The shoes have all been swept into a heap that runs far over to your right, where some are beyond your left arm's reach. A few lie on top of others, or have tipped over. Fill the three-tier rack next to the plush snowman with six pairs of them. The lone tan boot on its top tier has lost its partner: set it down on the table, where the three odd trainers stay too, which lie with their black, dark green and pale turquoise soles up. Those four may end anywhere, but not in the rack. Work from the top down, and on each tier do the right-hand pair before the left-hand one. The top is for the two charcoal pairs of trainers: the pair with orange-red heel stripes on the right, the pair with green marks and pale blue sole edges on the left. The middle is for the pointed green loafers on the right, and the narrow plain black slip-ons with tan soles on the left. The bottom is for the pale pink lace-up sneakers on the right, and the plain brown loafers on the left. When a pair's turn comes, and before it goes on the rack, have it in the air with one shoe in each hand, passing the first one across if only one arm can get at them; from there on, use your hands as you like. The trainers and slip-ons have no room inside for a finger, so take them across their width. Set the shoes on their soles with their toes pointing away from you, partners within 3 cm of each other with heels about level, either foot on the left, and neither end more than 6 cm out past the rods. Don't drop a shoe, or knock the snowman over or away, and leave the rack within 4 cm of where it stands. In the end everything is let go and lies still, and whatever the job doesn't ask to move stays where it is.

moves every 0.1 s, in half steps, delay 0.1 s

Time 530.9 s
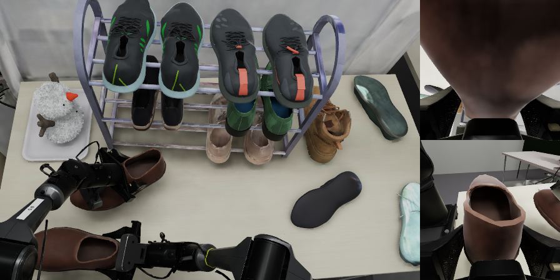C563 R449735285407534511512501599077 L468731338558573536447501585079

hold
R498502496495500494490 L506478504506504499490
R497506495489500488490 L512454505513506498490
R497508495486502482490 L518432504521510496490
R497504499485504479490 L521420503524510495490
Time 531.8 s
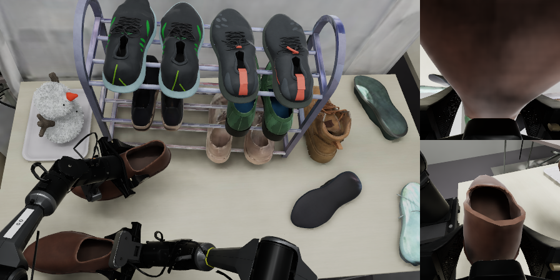C563 R450737284414551509516510598077 L472712339564563544453487587079

R508496525495516478490 L519416497525510496490
R511494530495518478490 L517414498527508495490
R512494532499520480490 L514418497525508496490
R513492534500522482490 L512416496525506496490
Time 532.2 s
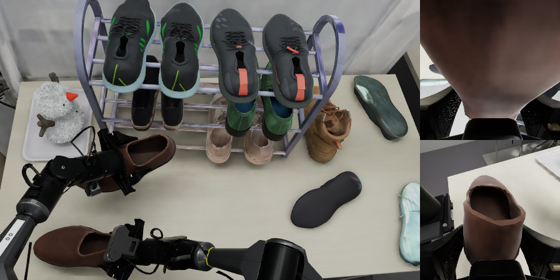C563 R453737288422561515527510596077 L475698338568554549456477587079

R515492535503520483490 L511412495527506495490
R517490538503522485490 L511410495528506497490
R512492528504516489490 L507438496521504498490
R514492531504520489490 L508436494521504496490
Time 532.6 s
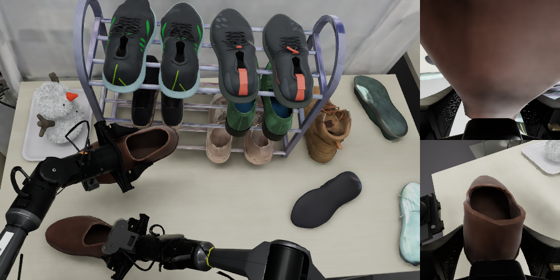C563 R455736293429567523537507593077 L476685337571546553458467585079

R516490537505522488490 L506430490523504497490
R517488538506522490490 L507428492522502495490
R522486547508526489490 L505448497516502496490
R527486554509530487490 L504474500510500497490
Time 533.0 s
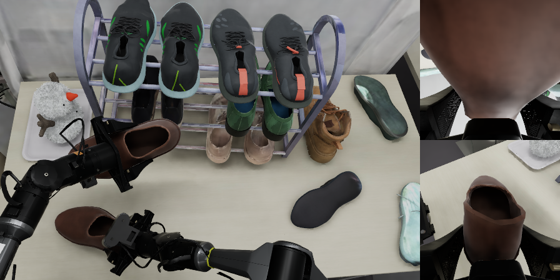C563 R458735297436570532547503588077 L477676335573539556459460582079

R533484560511534486490 L504490503
R536482562512536485490 L502494504
R539482563513536487490 L502494504
R541480562516538487490 L500496504
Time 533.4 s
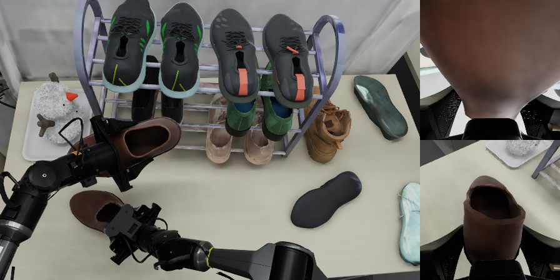C563 R463733306447572545562496579077 L477675335573539556459459582079

R541480562517538489490 L500496504
R541480564517538489490 L500498504
R541480564520538490490
R543484563521538489490
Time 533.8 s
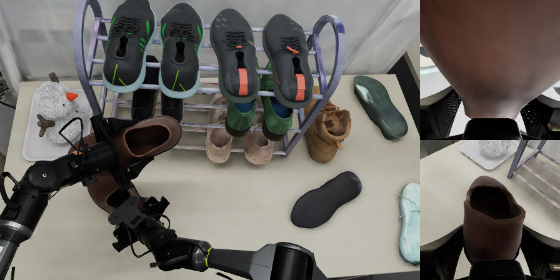C563 R468729314458569559575489566077 L477674336573538557459458581079

R545490562521538489490
R545494562521538487490
R542496561523538488490
R538496562525536487490
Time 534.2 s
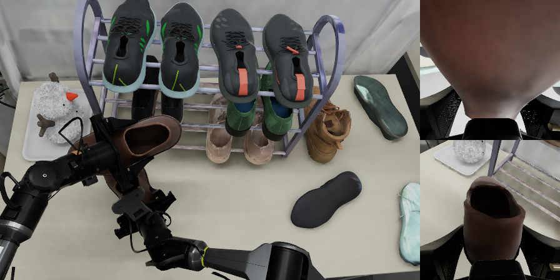C563 R472728322471565570584482551077 L477674336573537557458458581079

R533502562526536489490
R530506563529536490490
R524512569529536492490
R517516574532536493490
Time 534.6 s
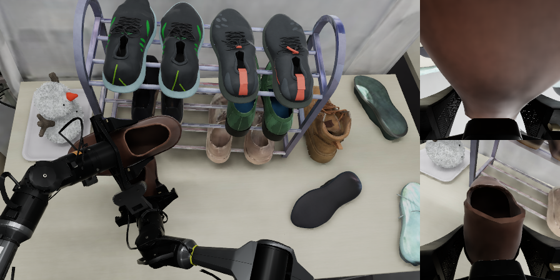C563 R474730330484558580590476535077 L477674336573538557458458581079

R506518582530534498490
R499518590530534503490
R506508573525526501490
R505504576522526504490
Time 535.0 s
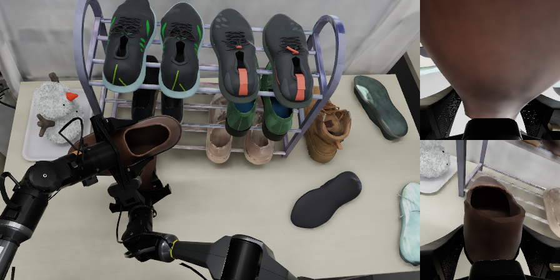C563 R470736340492549587595476522077 L477675336573538557458458581079

R497502582521524510490
R499498574520522508490
R502500580519522511490
R500504585516522514490
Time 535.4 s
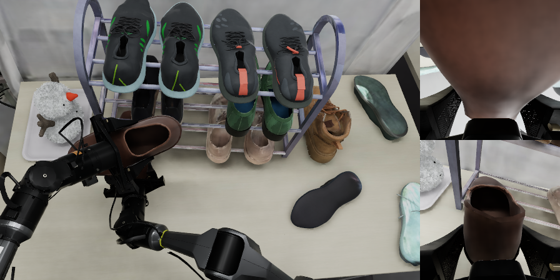C563 R466738350495544590598483514076 L477675336573538557458458581079

R503502577515522512490
R506504582513520513490
R504506588514520515490
R508504572513516512490
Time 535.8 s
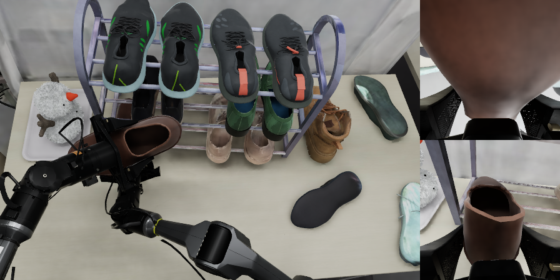C563 R462741361496541591600495506076 L477675336573538557458458581079

R514504567513516512490
R516506566513516512490
R516508554511514508490
R520512544510512502490
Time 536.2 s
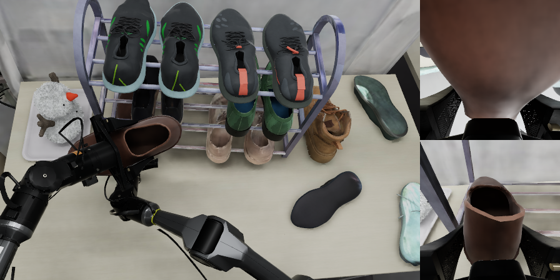C563 R460744370497538592600504502076 L477675336573538557458458581079

R523514528508510498490
R522516520507508496490
R523522515506508495490
R523528515506508495490
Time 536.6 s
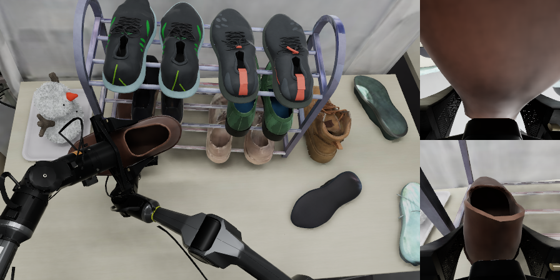C563 R460745372497536593600506501076 L477675336573538557458458581079

R523524515504508494490
R524522512504508494490
R524520512502508495522
R526518511502508495522
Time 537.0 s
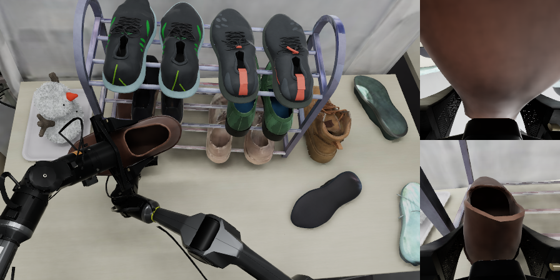C563 R460746372496535593600506501080 L477675336573538557458458581079

R526518511501508493518
R526518511503510492500
R525516510503508492500
R519510506502506495500
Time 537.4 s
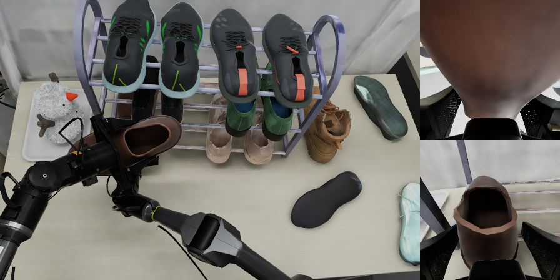C563 R462748374499535594600506500097 L477675336573538557458458581079

R513504503
R510494484
R510484466
R506476450
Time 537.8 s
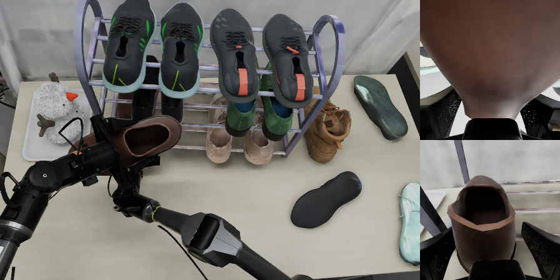C563 R463747373500534594600504498097 L477675336573538557458458581079

R502470445
R494470445
R490476458
R491478464
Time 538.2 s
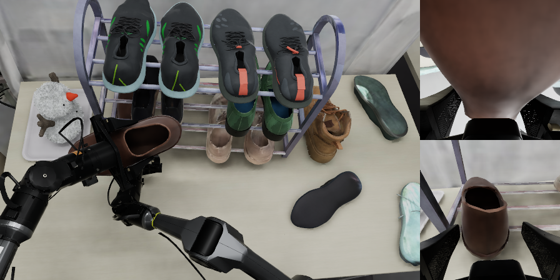C563 R464744366502534594600503497097 L477675336573538557458458581079

R493480468
R494482470
R492484471
R491486473
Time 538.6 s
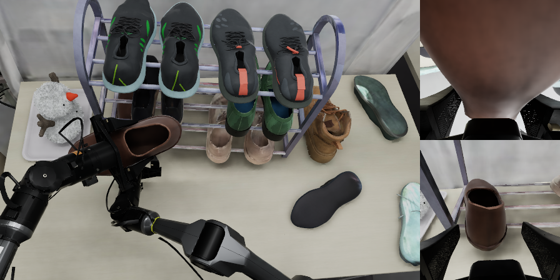C563 R464741362502534594600503497097 L477675336573538557458458581079

R494486474
R494486474
R493488477
R493492481
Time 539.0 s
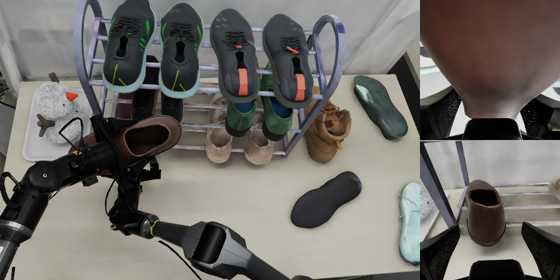C563 R464740360502533594600503497097 L477675336573538557458458581079

R495494485
R495496487
R494496488
R494496488
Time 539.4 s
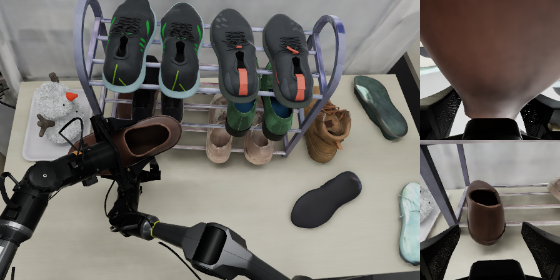C563 R464739359502533594600503497097 L477675336573538557458458581079

R495498489
R496500493
hold
hold
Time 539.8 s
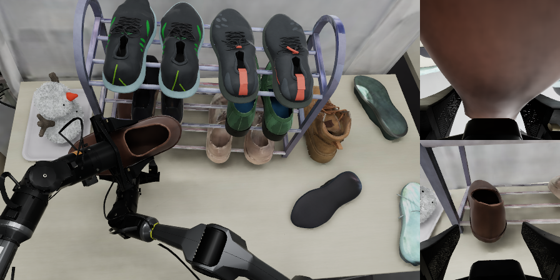C563 R464739358501534594600504498097 L477675336573538557458458581079

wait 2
R502502499496496496500
R504504498491492491500
R507508496486486485500
R508510494481480480500
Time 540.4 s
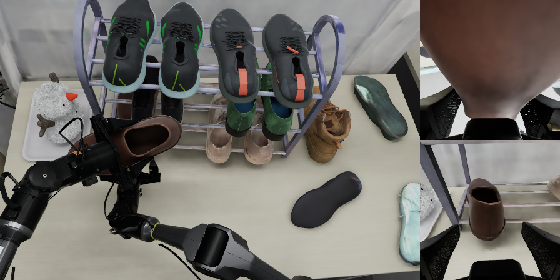C563 R464739357500537593600500500097 L477675336573538557458458581079

R512512492478476480500
R516512492476474479500
R519510488476470479500
R521508485476468479500
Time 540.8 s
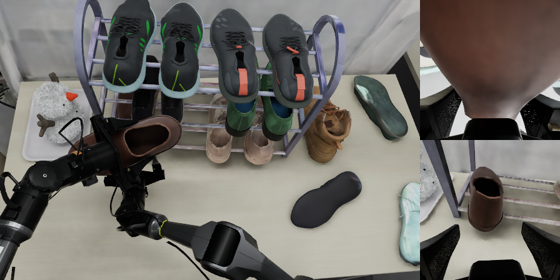C563 R467741354493550587598490514097 L477675336573538557458458581079

R523504479477464480500
R523502475476462483500
R525498469478458487500
R525496465480456488500
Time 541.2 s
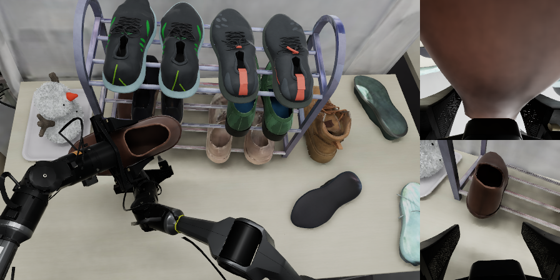C563 R472741349483562576592483535097 L477675336573538557458458581079

R525492461484454490500
R526486458486452494500
R527480452488452499500
R526474449492452502500
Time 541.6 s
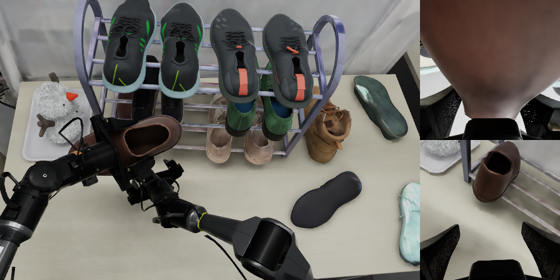C563 R478738341469570564580482558097 L477675336573538557458458581079

R527466446498452505500
R526460444503450510500
R526456444507452514500
R526450444513454516500
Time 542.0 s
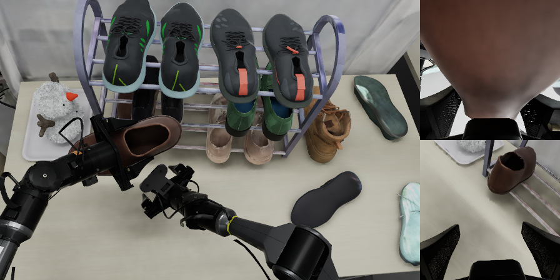C563 R484733331451569553563485577097 L477675336573538557458458581079

R526446444516458519500
R528442445522460520500
R530440449529462521500 L499518498499506507490
R531440451531466522500 L498536496498510514490
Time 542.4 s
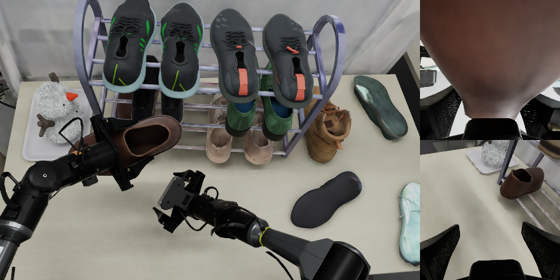C563 R490724321434560546545482587098 L477675336573538557459458581079

R533438459537472524500 L498562492497518524490
R534436460538478526500 L500586487495524534490
R531440469537482524500 L498602483494528537490
R528446475535486520500 L496606479494530537490
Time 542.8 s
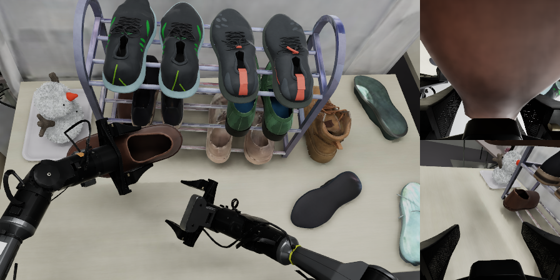C563 R497715314422543546535470589098 L477684334572548549473454584079

R519458484526492516500 L495584482495524530490
R508472494514496511500 L495580478494526528490
R501482502506498508500 L495584473492530529490
R496486506504500507500 L496572475492528524490
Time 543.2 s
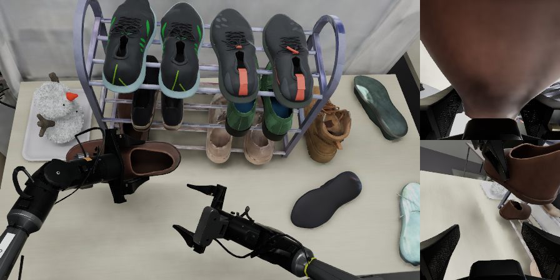C563 R499711312419535547534463587098 L476696331570559539491453588079

R496488504503500505500 L500570469493530522490
R495490503503498505500 L503562467494528519490
R495490503503498505500 L506558468493528517490
R496492502 L506548472491524513490
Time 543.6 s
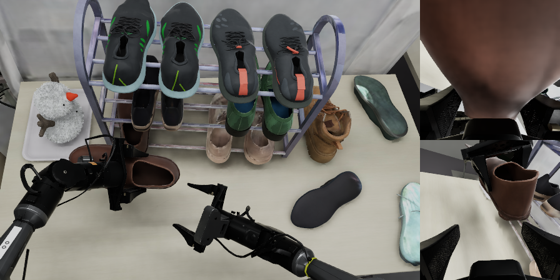C563 R499710312418534547534463586098 L476704327569567528508455589079

R498496501 L507542474492522511490
L507536474493520508490
L506532477495518507490
L506530477495516507490
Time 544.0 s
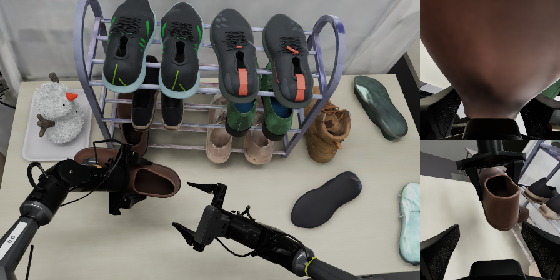C563 R499709312418532547535463586098 L477708325568570522516456588079

L504528478493516508490
L504528478492514506490
L504528478492514506490
L504524482494512505490
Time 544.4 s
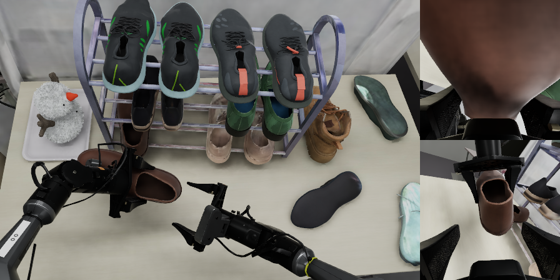C563 R499709312418532547534463586098 L478710323568571517522458588079

L502520486496510504490
L499516489496508504490
L499516489495506503490
L499516489495506503490
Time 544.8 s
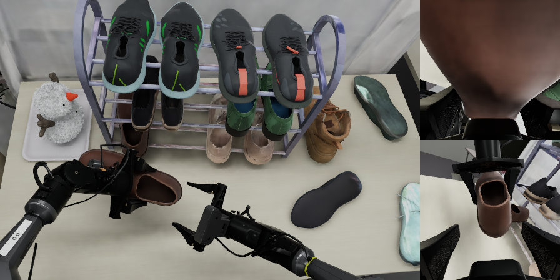C563 R499710312418532547534463586098 L478711322568572516524458588079

L500514491495506503490
L498512492496504502490
L500508496
L499504498
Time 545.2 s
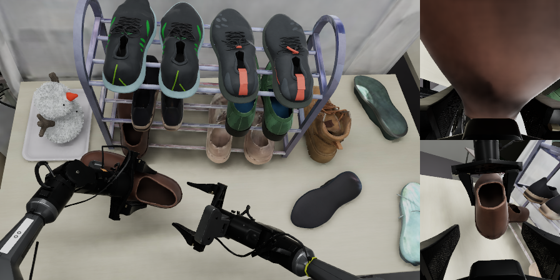C563 R499710312418532547534463586098 L478712321567573513526460588079

hold
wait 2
R495504503502500499500
R491506505504500500500
R488506506509498500500
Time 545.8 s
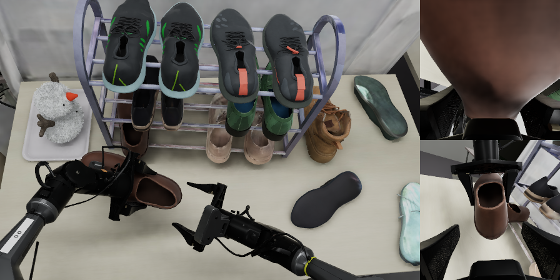C563 R499711313418533547534462586098 L478713321567573513526460588079

R487506509512498501500
R482508509512498501500
R479510511512498501500
R470510515509498500500
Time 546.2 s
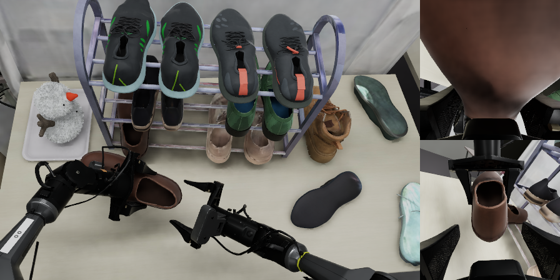C563 R496713315418530548533457584098 L478713321567573513526460588079

R463508519507498501500
R468498516505498502500
R468492516504500504500
R470492515
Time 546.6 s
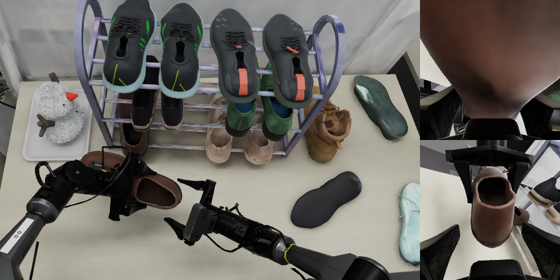C563 R492716317418531548532456584098 L478713321567573513526460588079

R470494515
R473492514
R474490511
R476490510
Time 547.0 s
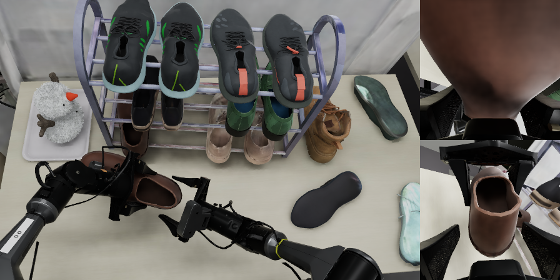C563 R489717319418531548532456584098 L478713321567573513526460588079

R476490510
R478490509
R479490508
R485488505
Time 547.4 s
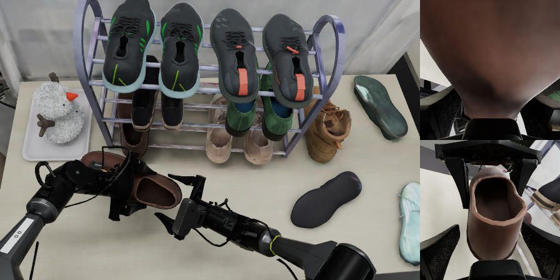C563 R487718320418531548532456584098 L478713321567573513526460588079

R488486504
R490486503
R490486503
R492486502504498503460
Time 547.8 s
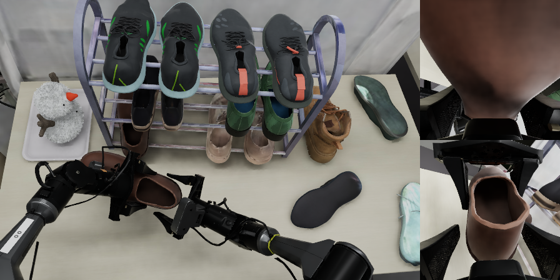C563 R486718321418531548532456584098 L478713321567573513526460588079

R492486502504498503460
R494488501504500503460
R494490501503500501460
R493490499503498501460
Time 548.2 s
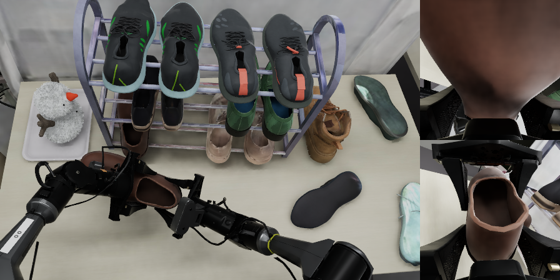C563 R486718321418530548533455583074 L478713321567573513526460588079

R496490500501498502460
R496492500
R497492499
R497492499
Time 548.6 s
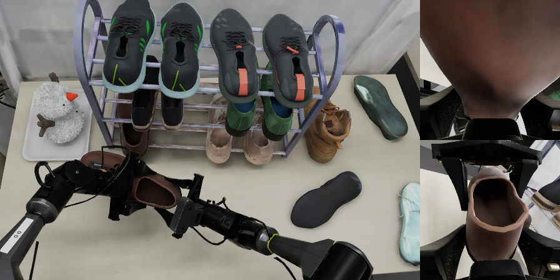C563 R486718321418531548533455583073 L478713321567573513526460588079

R497492499
R497492499
R497494499
R497494499
R497494499
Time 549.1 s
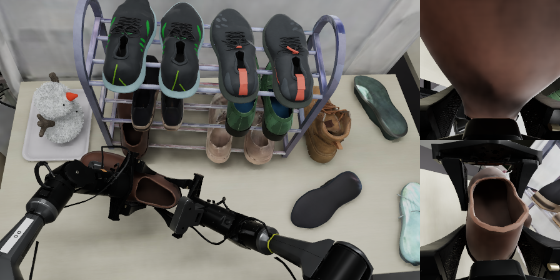C563 R486718321418531548532456584073 L478713321567573513526460588079

R497494499
R497494499
R497494499
R497496499
R497496499
R497496499
R497496499
R500496500
R500496500
hold
L502500499500500500522
L502500499500500500522
L500500500500500500517
R506504504 L495500503
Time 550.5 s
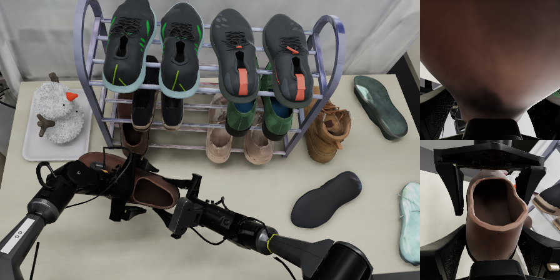C563 R485717320417530547531455584073 L479713320567573512527460588099

R506504504 L495500503
R506504504 L496500504
R506504504 L496500502
R504504503 L486486498
R503504501 L475472495
R503504501 L460454491
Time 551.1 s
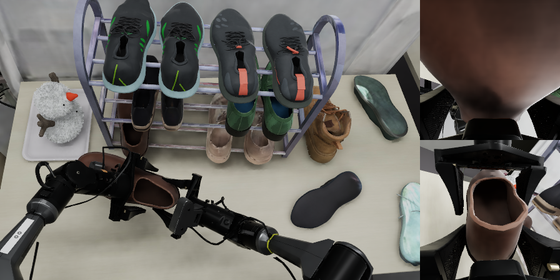C563 R485717321417529547532455584073 L477711320568573513526460588099

R503504501 L453442486
R503504501 L450440485
R503504501 L451442482
R521506498503504496490 L467462488
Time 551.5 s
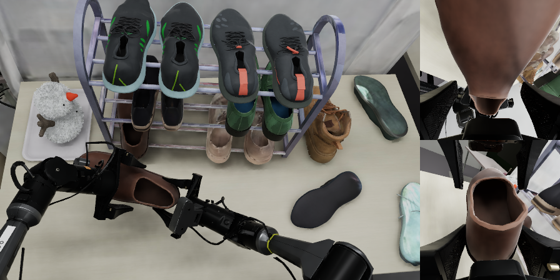C563 R485717321417529547532455583073 L470702319568572513526459587099

R539506498504506494490 L482480491
R564504499507508492490 L493492495
R580502500507510492490 L496496497
R570502501507510492490 L497496499
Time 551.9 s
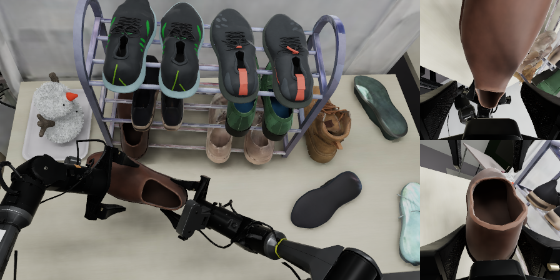C563 R494716320420530552534452580073 L468700318568572513527460588099

R566492502509512495490 L497496499
R570480505511514499490 L497496499
R566480507509514500490 L497496499
R557464516506518508490
